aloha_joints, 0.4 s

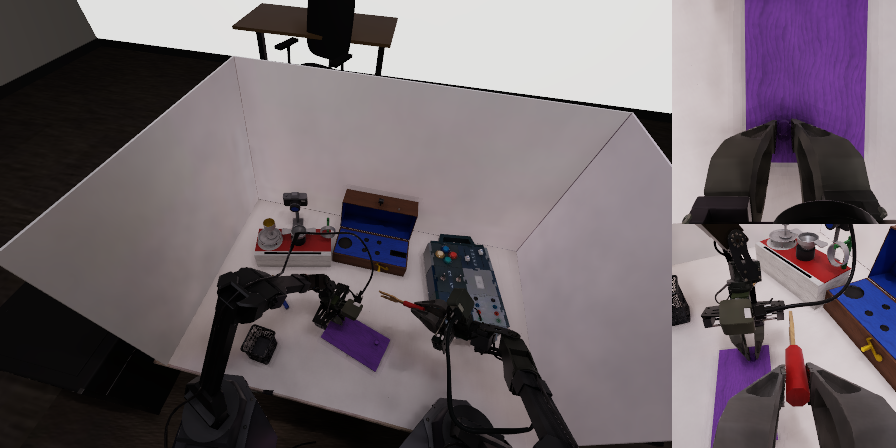R joints -18 -27 63 -104 -62 60, 261 -181 262, 49 75 -44, 84 -54 0, 13. L joints -33 30 22 -35 39 112, 296 11 30, -14 -34 -93, -90 44 -2, 12. Camera -66 26 987, 63 3 -78, 9 -100 3
[-0.569, 0.524, 0.386, -0.615, 0.676, 1.955, 0.17, -0.313, -0.469, 1.096, -1.821, -1.081, 1.054, 0.20]

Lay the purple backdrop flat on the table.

[-0.564, 0.543, 0.396, -0.634, 0.671, 1.980, 0.00, -0.313, -0.469, 1.096, -1.821, -1.081, 1.054, 0.00]
